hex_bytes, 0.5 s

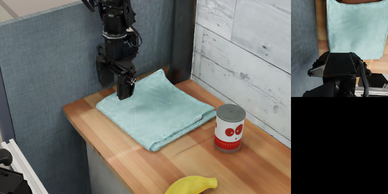R -49 395 614, 0 100 -1, 62 -1 -78, 44. Camera 442, 0 56 83, 100 0 0

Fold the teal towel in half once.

8107D98F080781E7D51BE
